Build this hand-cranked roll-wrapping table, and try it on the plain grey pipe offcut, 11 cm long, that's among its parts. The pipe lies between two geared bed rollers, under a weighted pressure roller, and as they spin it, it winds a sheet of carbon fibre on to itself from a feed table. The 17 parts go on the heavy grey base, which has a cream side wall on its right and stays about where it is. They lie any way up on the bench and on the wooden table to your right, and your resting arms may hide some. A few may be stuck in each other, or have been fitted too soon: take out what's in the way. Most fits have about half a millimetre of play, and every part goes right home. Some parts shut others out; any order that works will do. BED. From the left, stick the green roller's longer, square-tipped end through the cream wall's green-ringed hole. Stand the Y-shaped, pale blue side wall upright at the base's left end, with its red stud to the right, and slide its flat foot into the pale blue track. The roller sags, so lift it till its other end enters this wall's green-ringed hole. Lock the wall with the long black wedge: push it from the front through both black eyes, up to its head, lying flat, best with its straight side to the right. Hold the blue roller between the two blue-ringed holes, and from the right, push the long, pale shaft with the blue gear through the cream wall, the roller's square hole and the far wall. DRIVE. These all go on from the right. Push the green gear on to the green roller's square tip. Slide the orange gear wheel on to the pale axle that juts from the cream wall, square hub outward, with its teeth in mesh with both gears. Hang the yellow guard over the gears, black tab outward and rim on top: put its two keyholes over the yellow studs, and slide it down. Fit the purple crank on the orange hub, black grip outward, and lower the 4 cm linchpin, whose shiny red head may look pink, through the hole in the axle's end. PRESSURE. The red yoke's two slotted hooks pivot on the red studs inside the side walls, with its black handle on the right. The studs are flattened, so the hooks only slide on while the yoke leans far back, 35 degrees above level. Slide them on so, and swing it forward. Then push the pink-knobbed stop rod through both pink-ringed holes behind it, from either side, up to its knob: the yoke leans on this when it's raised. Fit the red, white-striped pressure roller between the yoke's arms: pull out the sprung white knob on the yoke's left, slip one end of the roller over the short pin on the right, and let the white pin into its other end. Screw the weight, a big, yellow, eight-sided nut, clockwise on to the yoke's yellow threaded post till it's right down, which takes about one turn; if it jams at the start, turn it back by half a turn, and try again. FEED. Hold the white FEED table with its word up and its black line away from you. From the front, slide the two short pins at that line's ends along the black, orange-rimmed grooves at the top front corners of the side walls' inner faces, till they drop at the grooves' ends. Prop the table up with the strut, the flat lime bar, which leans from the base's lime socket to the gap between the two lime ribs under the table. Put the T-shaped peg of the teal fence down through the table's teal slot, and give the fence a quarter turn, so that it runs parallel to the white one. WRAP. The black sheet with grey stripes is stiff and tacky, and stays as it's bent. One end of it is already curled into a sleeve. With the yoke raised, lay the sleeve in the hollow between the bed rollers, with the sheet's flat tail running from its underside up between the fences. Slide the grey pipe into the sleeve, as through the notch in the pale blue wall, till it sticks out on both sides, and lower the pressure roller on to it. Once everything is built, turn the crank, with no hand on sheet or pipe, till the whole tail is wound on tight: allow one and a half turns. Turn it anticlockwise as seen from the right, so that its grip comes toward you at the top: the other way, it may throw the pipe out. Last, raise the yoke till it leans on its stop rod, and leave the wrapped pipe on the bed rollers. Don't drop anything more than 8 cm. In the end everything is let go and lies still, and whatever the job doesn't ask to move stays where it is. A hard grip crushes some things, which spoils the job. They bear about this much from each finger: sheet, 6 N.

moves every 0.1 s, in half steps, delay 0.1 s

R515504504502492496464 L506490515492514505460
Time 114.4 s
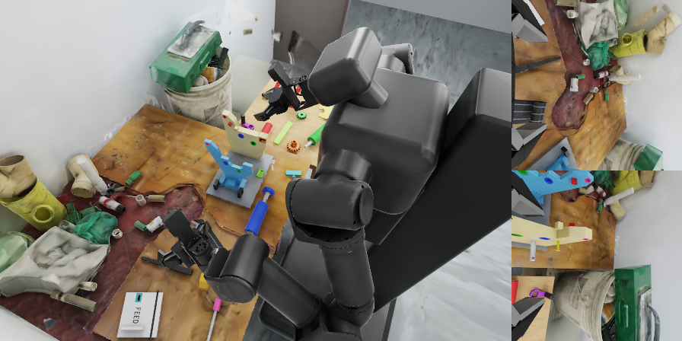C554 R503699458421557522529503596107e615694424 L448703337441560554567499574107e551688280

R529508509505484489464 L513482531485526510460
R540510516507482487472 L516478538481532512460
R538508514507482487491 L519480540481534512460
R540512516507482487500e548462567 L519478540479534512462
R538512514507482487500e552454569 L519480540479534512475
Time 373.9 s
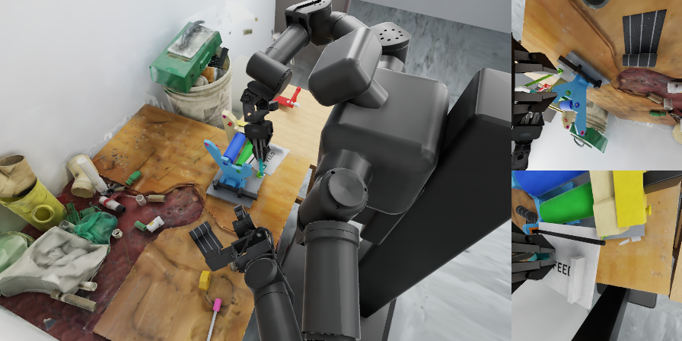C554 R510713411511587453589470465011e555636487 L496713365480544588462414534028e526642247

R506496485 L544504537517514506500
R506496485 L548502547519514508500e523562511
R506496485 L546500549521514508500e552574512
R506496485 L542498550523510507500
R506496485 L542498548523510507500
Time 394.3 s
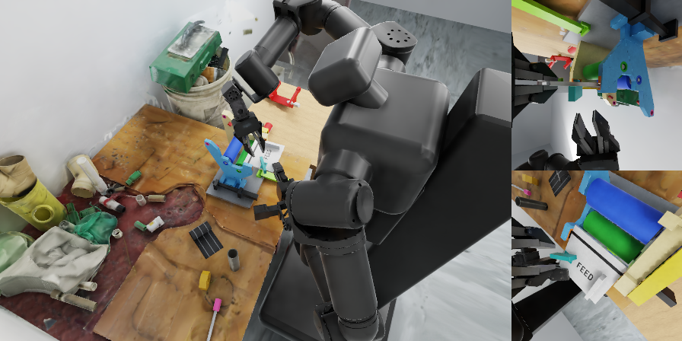C554 R506702409535587465592476532026e545625482 L521716408470501595497400500006e558685277

L498492498490500479495
L498484498489500477495
L496484498489500477495
L496484498489500477495
L496484500492500479495
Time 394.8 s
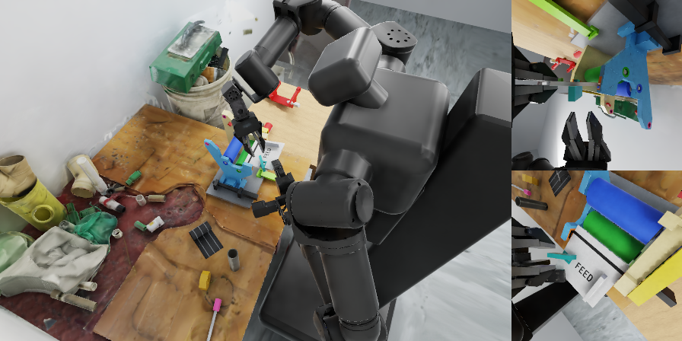C554 R506702409535587465592476532026e545625482 L521712408472515595476403509006e559684276

L498494498495500489495
hold
hold
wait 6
R505514493502506500500
R509526489504512500500
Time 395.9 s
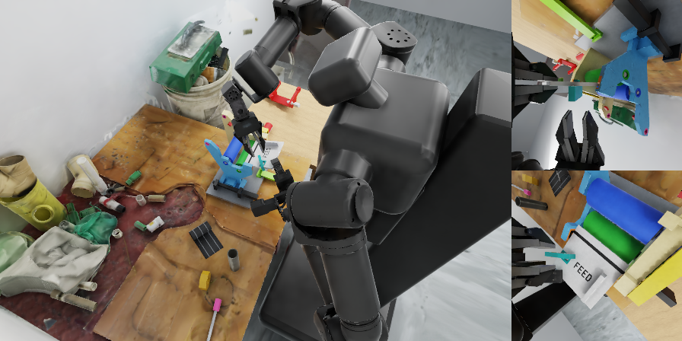C554 R506702409534587465592476530026e545625482 L520711408473519594472405511006e559683275

R515528486504510498500
R513522487
R509518489502504500500
R507516491
R509514491
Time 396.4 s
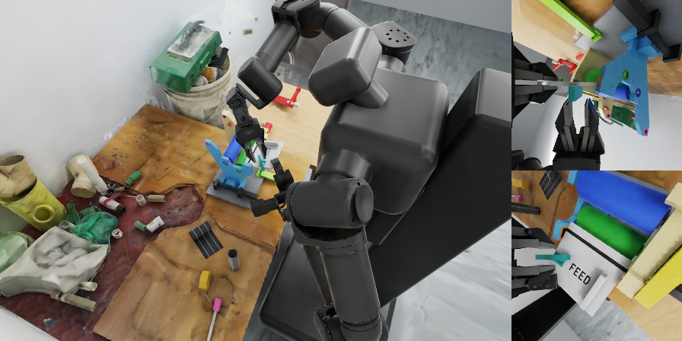C554 R508708407532588465594475524026e544627481 L520711408473519594472405511006e559683275

R507510493
R505510493
R505512493
R507514493
R506510495
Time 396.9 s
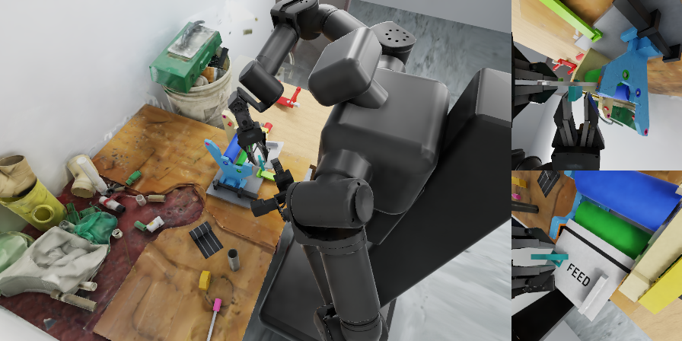C554 R509710406532588465594475523026e544628481 L520711408473519594472405511006e559683275

R504504496
hold
hold
R502502498500502500474
R502502498500502500474
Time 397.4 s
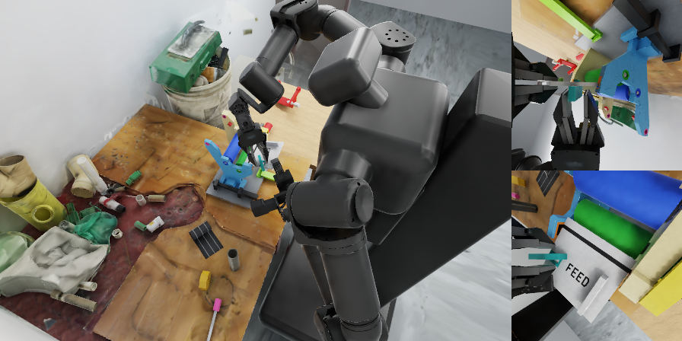C554 R509711406532588465594475523015e544629481 L520711408473519594472405511006e559683275

R502500498500500500486
R500500500500500500493
R500500500500500500493
R500500500500500500493
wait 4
R500500500498492500493
R500500500494482501493
R500500500492474503493
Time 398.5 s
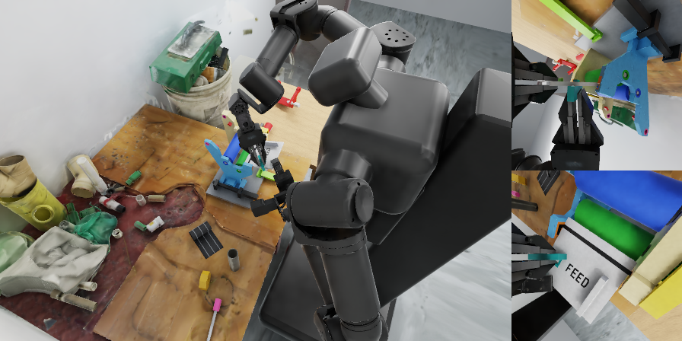C554 R509711406534588466593476529009e544629481 L520711408473519594472405511006e559683275

R500500500492472503493
R500500500490470503493
R500500502490468503493
R500500502490466503493
R500500502490466503493
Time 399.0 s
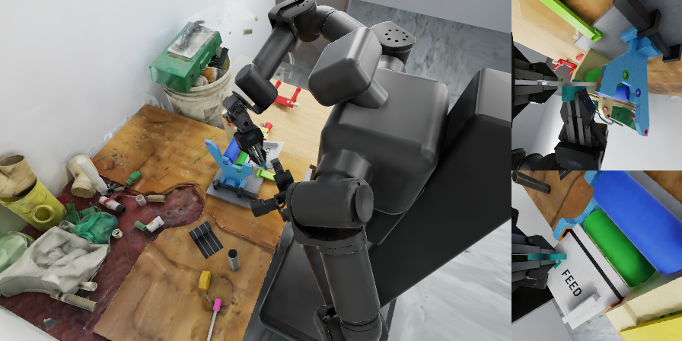C554 R509711406540586469581483557009e542630480 L520711408473519594472405511006e559683275

R500500502490468503493
R500500502490468503493
R500500502490468503493e478486484
R500502500490468503493e474480481
R500500502492468503493
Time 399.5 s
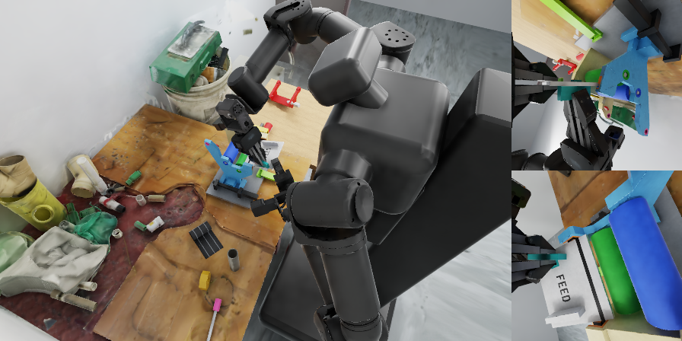C554 R509711406546585474560492579009e539630477 L520711408473519594472405511006e559683275

R500500504492468503493
R502500504492472503493
R500500502492474503493e475482479
R500500500494478501493e473474477
R500500502496482500493
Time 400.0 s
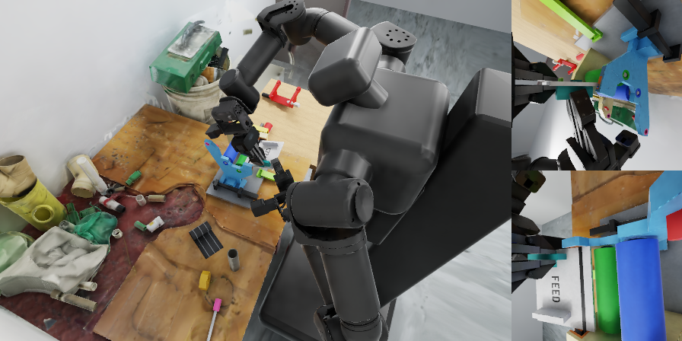C554 R509711406549585480539499592009e535628473 L520711408473519594472405511006e559683275

R500500502498492500492
Re496492496
hold
hold
hold
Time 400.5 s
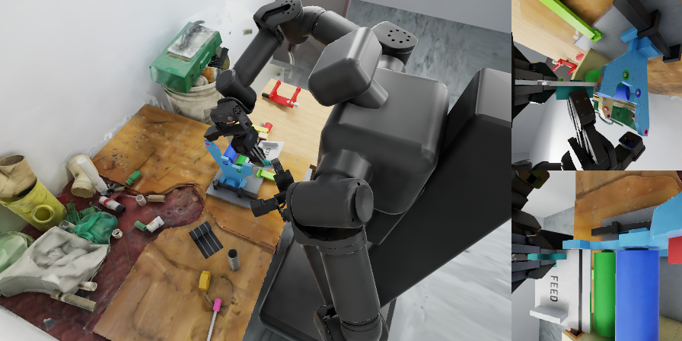C554 R510711406550585481535500594009e532626471 L520711408473519594472405511006e559683275

hold
R500500500500500500514
R500500500500500500509
R500500500500500500506
hold
hold
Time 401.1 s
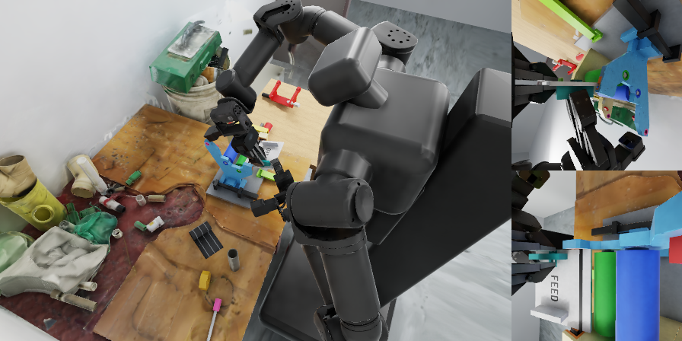C554 R510711406550585481535500594017e533625471 L520711408473519594472405511006e559683275

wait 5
R489474511504504502500
R478448523506508501500 L500502502
R478452523506508503500
R497472528513516507527e515438510
R514480539521526506527e528426519
R520480550527530507518
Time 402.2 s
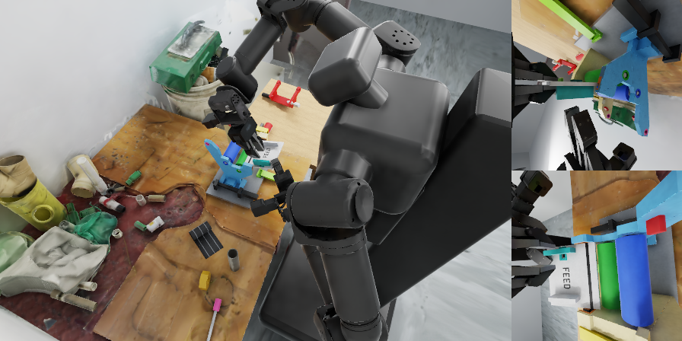C554 R508702413545588484548492587040e536615474 L520711408473519594472405511006e559683275

R521482546525530507505
R523482542523528507500
R523482542523530507500
R525482542523530507500
R523482542523528507500e535450504
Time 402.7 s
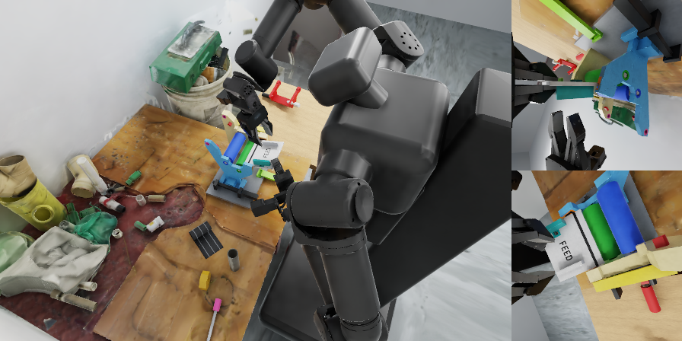C554 R513698424535593493571479567044e546602478 L520711408473519594472405511006e559683276

R523482542523528507500e530454501 L500500500
R521482544525530507500 L500498500498500496495
R525486542523532507500 L500496500
R525488540521530508500 L498496500499500494495
R526494535519532508500 L498496500497500492495
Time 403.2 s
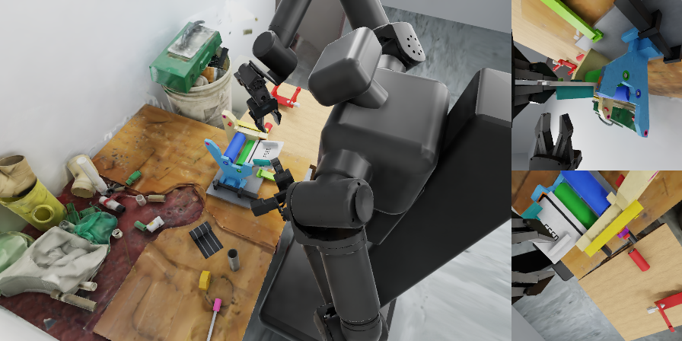C554 R519695435528596504588473539044e553593479 L520711408474520594469405511006e559683276

R526500531517534508500 L498496500497500494495
R529508527513534509500 L498496500497500494495
R529514523511534511500 L498496500497500494495
R530520517507534511500 L498494500497500494495
R530528513503534512500 L498494500497500494495
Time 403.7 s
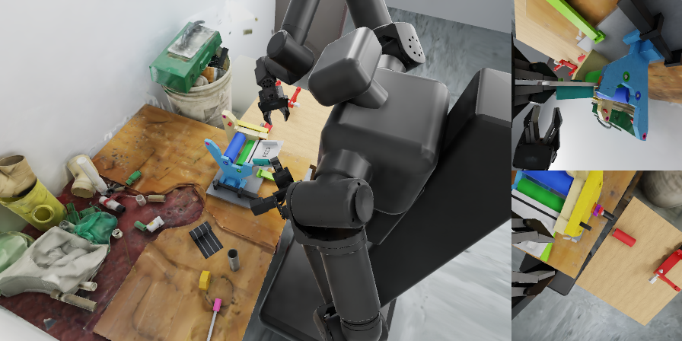C554 R525697442520598508598479506044e558594482 L520710409475523594465407513006e559684276

R531536509499536512500 L498496500497500494495
R532540502498536514500 L498496500497500494495
R534540500498536514500 L498496500497500494495
R534542500497534512500 L498496500499500494495
R532544500495534513500 L498496500499500494495
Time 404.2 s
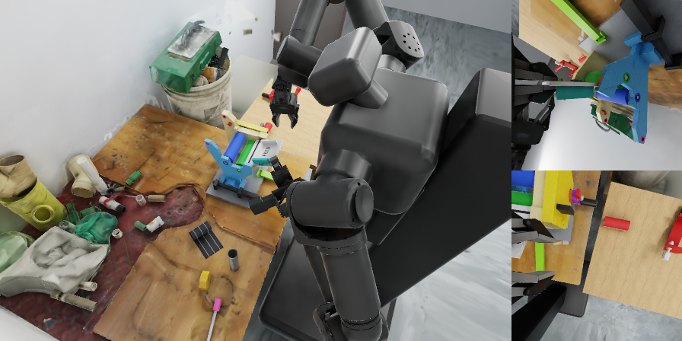C554 R532707444508600503596493473044e564606489 L520709409476526594461409515006e559684276

R532544500495536513500 L498496500497500494495
R532542502495538513500e542540517 L498494500497500494495
R531542505495536513500e548532515 L498494500497500494495
R529542505497536512500 L498496500497500494495
R528542501496538515500 L498496500497500494495
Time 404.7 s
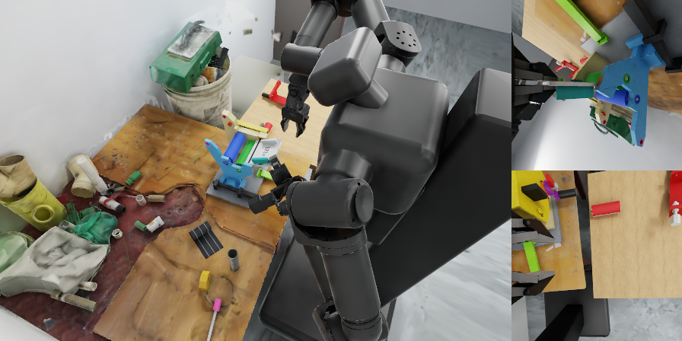C554 R539718445494600500583505444044e575618494 L519708409477528593457411516006e560684277

R522540496494536515500
R519538490492534515500
R510536485492534515500
R506534483490534515500
R500532480490532517500
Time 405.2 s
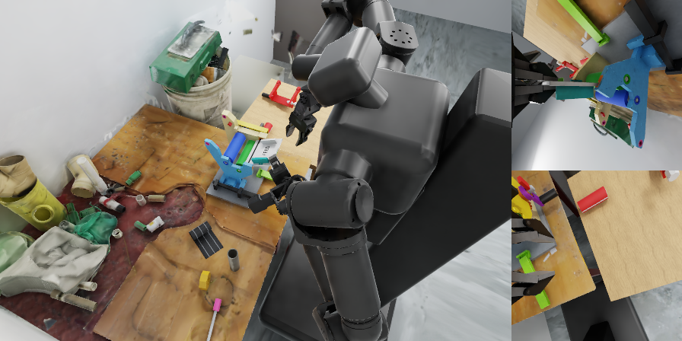C554 R540727443476597498559513421044e588627495 L519708409477529593456412517006e560684277

R498532480490532519500
R495530474490532519500
R493528473488532517500
R491528471488532517500
R489528473490532517500
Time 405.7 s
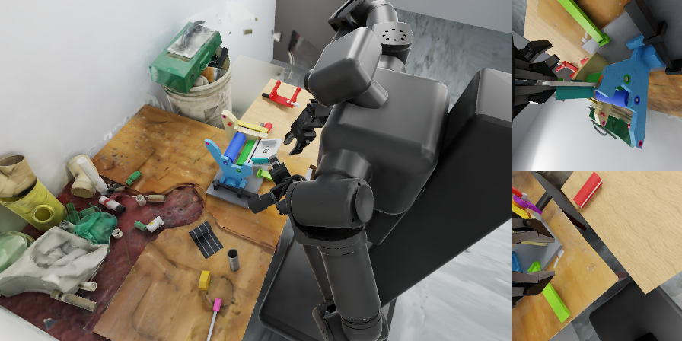C554 R535733437457590500530515406044e593635494 L519708409478529593456412517006e560684277

R490526465490532515500
R488522461490532515500
R487520455489532511500
R486518451489534509500
R484510449491532509500e467568476
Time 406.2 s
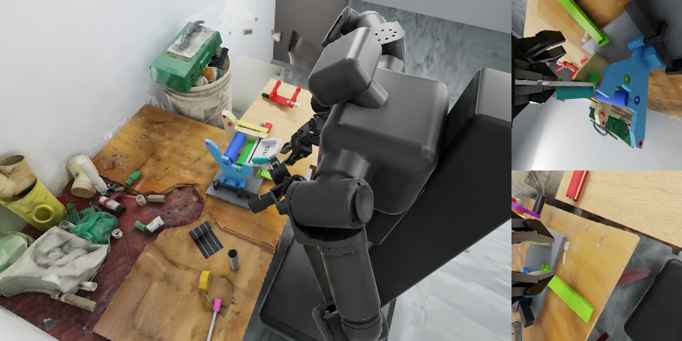C554 R529737428445583509497509400044e587646492 L519708409478529593456412517006e560684277

R487508453491526505500e475562475
R487506459490522503500
R494504479496512502500
R496502482496510502500
R494502483496512502500
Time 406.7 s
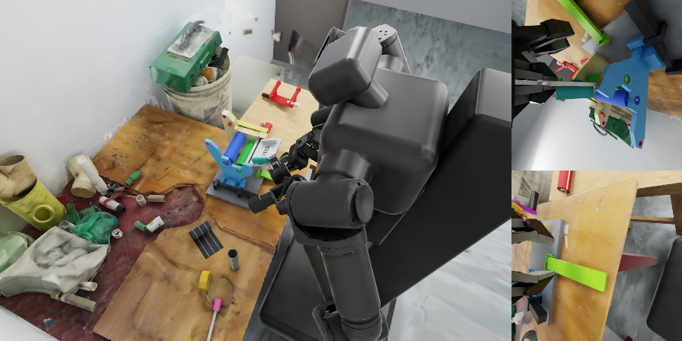C554 R526738420444582515480504402044e581658487 L519708409478529593456412517006e560684277

R494502479496510502500
R494502485498508502500
R495502489498508500500
R495502489498508500500
R495500489498508502500
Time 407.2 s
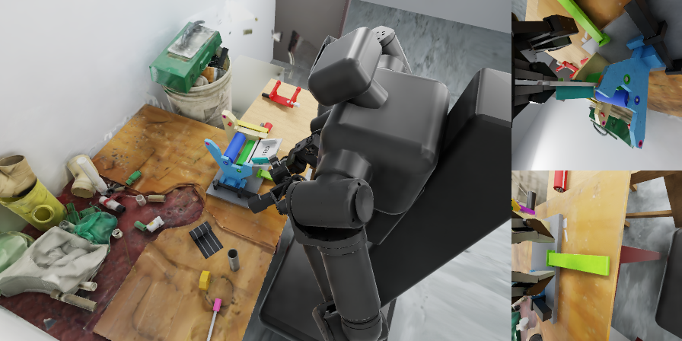C554 R525738416444581517472501404044e578662484 L519708409478529593456412517006e560684277

R495500489498506502500
R497502490498504500500
R498502496
hold
hold
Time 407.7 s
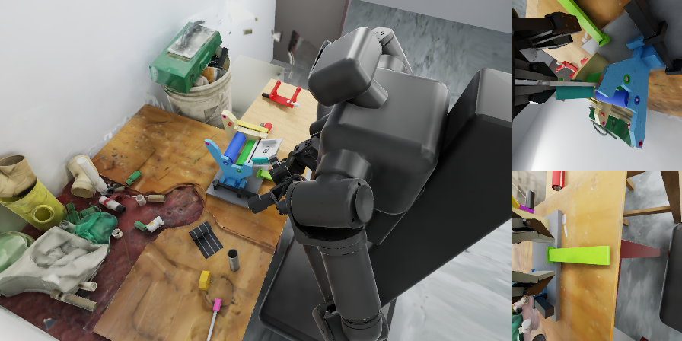C554 R524738415444581518469500405044e577665482 L519708409478529593456412517006e560684277

hold
R492516505
R485528508
R483528508500502500500
R487522506
R490516503
R492512503
